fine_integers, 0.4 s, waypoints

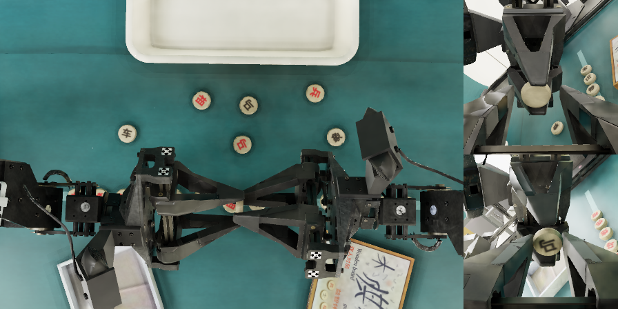R -29 -10 141, 1 100 -1, 71 -1 -71, 22. L -33 7 142, 0 -100 1, -70 0 -71, 35. Camera -10 2 863, 5 1 -100, 2 -100 -1
-2861,-1024,14101,-14958,-6158,-6167,2158,-3285,694,14227,7162,-17567,17700,3538

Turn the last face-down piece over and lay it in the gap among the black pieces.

-2841,-2042,13774,-16599,-7795,-5824,1074,-2856,7887,16473,6989,-17569,17624,4516
